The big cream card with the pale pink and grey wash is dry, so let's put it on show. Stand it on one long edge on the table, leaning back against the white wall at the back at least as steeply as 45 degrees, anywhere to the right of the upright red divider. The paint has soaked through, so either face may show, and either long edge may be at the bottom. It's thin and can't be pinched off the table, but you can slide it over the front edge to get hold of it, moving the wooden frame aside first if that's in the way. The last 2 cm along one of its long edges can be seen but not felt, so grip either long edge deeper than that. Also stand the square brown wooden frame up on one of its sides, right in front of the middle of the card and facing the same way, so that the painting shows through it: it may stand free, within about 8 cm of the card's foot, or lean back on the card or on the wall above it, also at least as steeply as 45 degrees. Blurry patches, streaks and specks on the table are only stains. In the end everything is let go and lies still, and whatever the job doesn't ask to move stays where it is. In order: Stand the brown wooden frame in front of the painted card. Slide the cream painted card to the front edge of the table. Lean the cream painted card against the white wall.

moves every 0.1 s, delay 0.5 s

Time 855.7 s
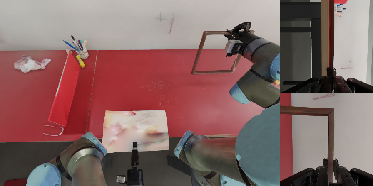C567 R603612375498544590499410544014 L496683262498500600500400500003

hold
hold
hold
hold
L501497505498500500497
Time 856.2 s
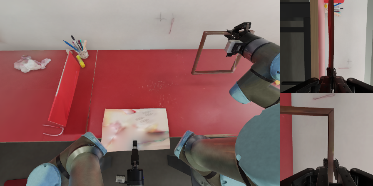C567 R603612375498544590499410544014 L496677263498500600500400500003

L501495510496500500497
L501493515495500500497
L501493515495500500497
L500495510
L500495509497500500497
L500495511497500500497
L501493515495500500497
L501493515495500500497
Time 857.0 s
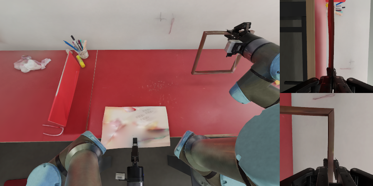C567 R603612375498544590499410544014 L497675267498505600500400505003

L501493514495500500497
L501493514495500500497
L501493515495500500497
L501494512496500500497
L501494512496500500497
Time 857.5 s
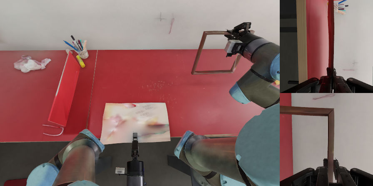C567 R603612375498544590499410544014 L497673273498511599500401511003

L501494512495500500497
L500493515495500499497
L500493515495500499497
L501493515495500500497
L501492515495500500497
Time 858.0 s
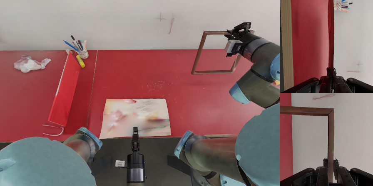C567 R603612375498544590499410544014 L497670279498518598500402518003

L501492514495500500497
L500494512496500500497
L501494512496500500497
L501494513496500500497
L501493515495500500497
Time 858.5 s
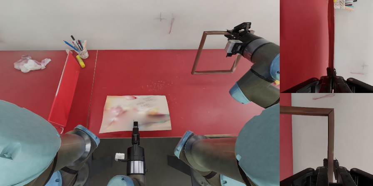C567 R603612375498544590499410544014 L497667285498526597500403526003

L500493515495500500497
L500493515495500500497
L501493514495500500497
L501493514495500500497
L501494512496500500497
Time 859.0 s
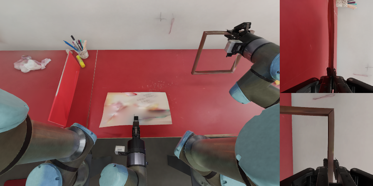C567 R603612375498544590499410544014 L498664291498533595499405533003

L500494513496500500497
L500494513496500500497
L500493515495500500497
L501493514495500500497
L501493515495500500497
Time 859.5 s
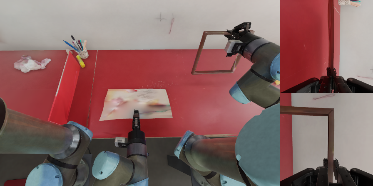C567 R603612375498544590499410544014 L498660298498540592499408540003

L501493514495500500497
L501493515495500500497
L501494512495500500497
L501495512495500500497
L501495512495500500497
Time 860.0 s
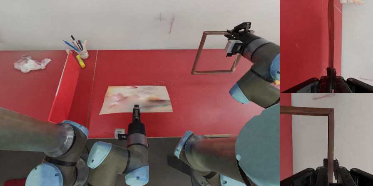C567 R603612375498544590499410544014 L498658304498546589499411546003

L501494515495500500497
L501494515495500500497
L501494515495500500497
L501495514495500500497
L501495515495500500497
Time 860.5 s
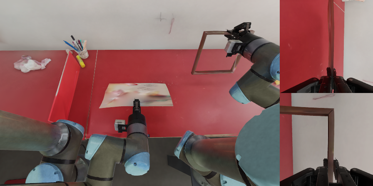C567 R603612375498544590499410544014 L499655310499553585499415553003

L501496512495500500497
L501495513495500500497
L501495513495500500497
L501495515495500500497
L502496515495500500497
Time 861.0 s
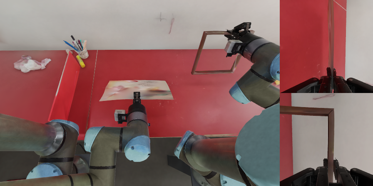C567 R603612375498544590499410544014 L499652317499560580499420560003

L502495515495500500497
L502495515494500500497
L501495515494500500497
L501496513495500500497
L501496513496500500497
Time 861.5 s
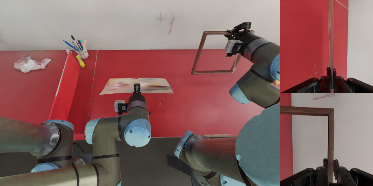C567 R603612375498544590499410544014 L499650323499566575499425566003

L501496513496500500497
L502496515495500500497
L502496515494500500497
L502496515494500500497
L501497515494500500497
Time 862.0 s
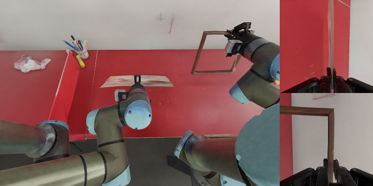C567 R603612375498544590499410544014 L500647329499572570499430572003

L501497515495500500497
L501497513496500500497
L501497513495500500497
L501498514495500500497
L501497516494500500497
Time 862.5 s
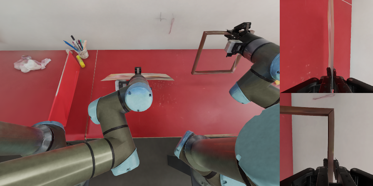C567 R603612375498544590499410544014 L500645336499577564499436577003

L501498516495500500497
L501497516494500500497
L501498515494500500497
L501497515494500500497
L501498513496500500497
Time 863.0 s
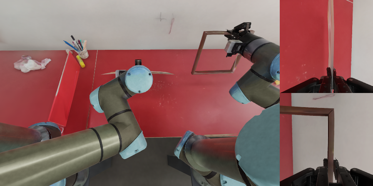C567 R603612375498544590499410544014 L500644343499582558499442582003

L501498513496500500497
L501498513495500500497
L501498516494500500497
L501498516494500500497
L502498516494500500497
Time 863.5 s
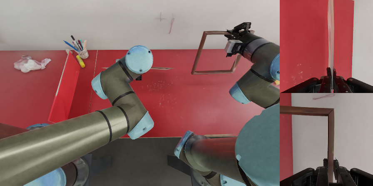C567 R603612375498544590499410544014 L501642350499586550499450586003

L502498515494500500497
L501498516494500500497
L501499513495500500497
L501499513495500500497
L501499513495500500497
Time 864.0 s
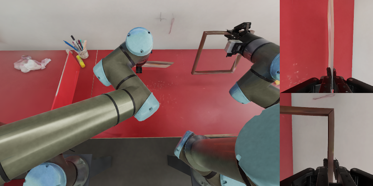C567 R603612375498544590499410544014 L501641356500590544499456590003

L501498516495500500497
L501498516495500500497
L502498516494500501497
L501498516494500500497
L502498516494500500497
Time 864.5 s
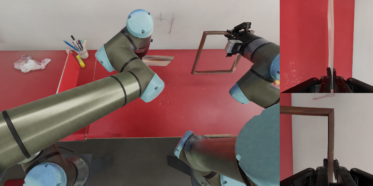C567 R603612375498544590499410544014 L502640363500593536498464593003

L501499513495500500497
L501499513495500500497
L501499514495500500497
L501499516495500500497
L501499515495500500497
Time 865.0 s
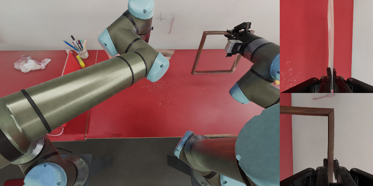C567 R603612375498544590499410544014 L502638370500596528498472596003

L501499514495500500497
L501499514495500500497
L501499513495500500497
L501500511496500500497
L501500510496500500497
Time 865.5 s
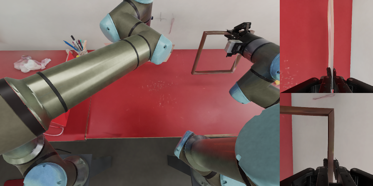C567 R603612375498544590499410544014 L502637376500598521498479598003

L501502508
L500504507
L500506506
L501505506
L501505506
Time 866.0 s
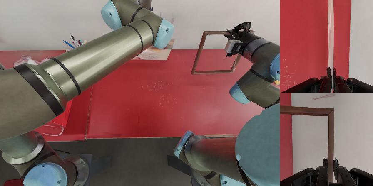C567 R603612375498544590499410544014 L503636382500599514498486599003

L501504505
L500504505
L501503504499500500497
L501504503
L500504503
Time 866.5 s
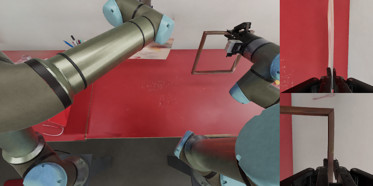C567 R603612375498544590499410544014 L503638385500599512498488599003

L500504503
L500503503
L501502503
L500502502
L501503503
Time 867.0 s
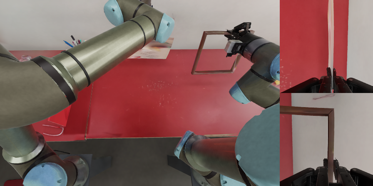C567 R603612375498544590499410544014 L503639387500599512498488599003

L501503502
L501503503
L500502502
L500503503
L501503502499500500497
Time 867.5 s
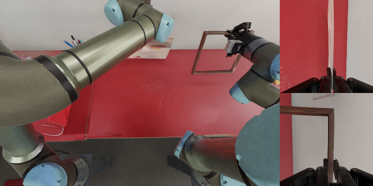C567 R603612375498544590499410544014 L503640388500599511498489599003

L501503503
L501502501
hold
hold
hold
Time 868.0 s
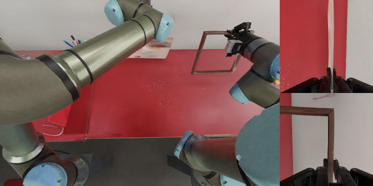C567 R603612375498544590499410544014 L503640389500599511498489599003

L500501500499500500532
L500501500500500500532
L500500500500500500532
L500500500500500500518
L500498500500500500505
hold
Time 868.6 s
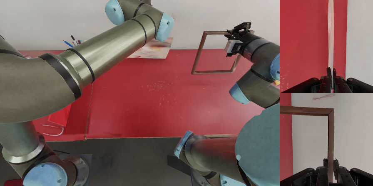C567 R603612375498544590499410544014 L503641389500599511498489599003

hold
hold
hold
hold
hold
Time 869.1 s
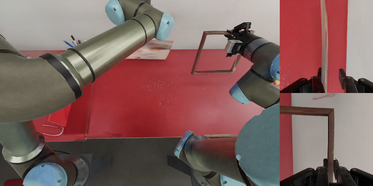C567 R603612375498544590499410544014 L503641389500599510498490599035

hold
L500501506505500500500
L500502511509500500500
L500503516513500500500
L500502517513500500500
L500503517514500500500
L500502511510500500500
L500502511510500500500
L500501513511500500500
L500503517514500501500
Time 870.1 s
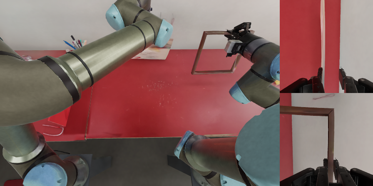C567 R603612375498544590499410544014 L503642394500598522499478598035

L500502512510500501500
L501496509507500500500
L500492507505501500500
L500488508507501500500
L500486508507500500500
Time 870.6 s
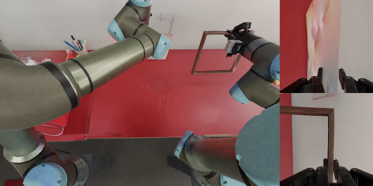C567 R603612375498544590499410544014 L502642400499592540498460592035

L501486503504500500500
L501485499
L500483496
L501483496
L501483496
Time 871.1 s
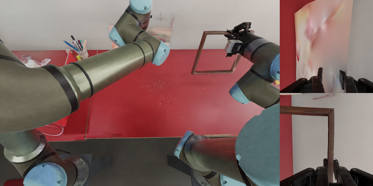C567 R603612375498544590499410544014 L502639405499586551499449586035

L501486497
L500492499
L500497500
hold
hold
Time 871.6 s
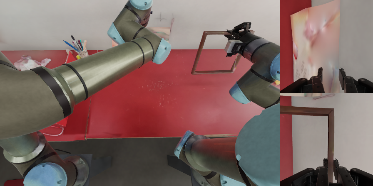C567 R603612375498544590499410544014 L502632404499585553499447585035

L496496499500498499500
L484486496500494497500
L466471490500489493500
L447457483499483489500
L432447474499478486500
L420440464499473484500
